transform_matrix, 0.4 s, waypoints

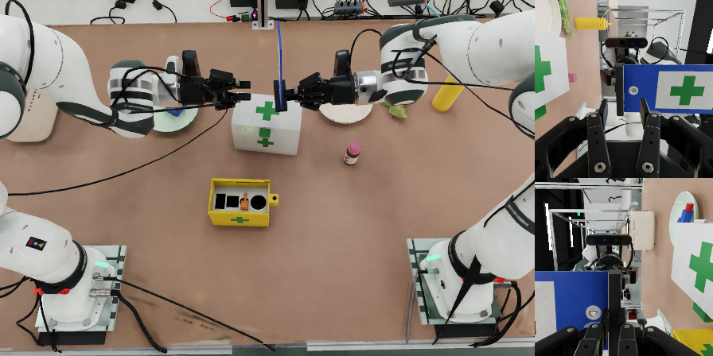R 401 -62 279, -2 100 -8, -2 -8 -100, 14. L 413 48 286, -2 -100 -1, 2 -2 100, 44. Camera -231 7 1070, 44 -1 -90, -3 -100 0
right matrix: 0.999 -0.022 -0.022 0.401 0.021 -0.078 0.997 -0.062 -0.024 -0.997 -0.078 0.279; gripper: 0.014
left matrix: 1.000 0.017 -0.019 0.413 -0.019 -0.015 -1.000 0.048 -0.018 1.000 -0.015 0.286; gripper: 0.044

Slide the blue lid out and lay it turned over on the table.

right matrix: 1.000 -0.003 0.010 0.413 -0.010 0.003 1.000 -0.056 -0.003 -1.000 0.003 0.288; gripper: 0.000
left matrix: 1.000 -0.001 -0.010 0.416 -0.010 0.005 -1.000 0.030 0.001 1.000 0.005 0.288; gripper: 0.045
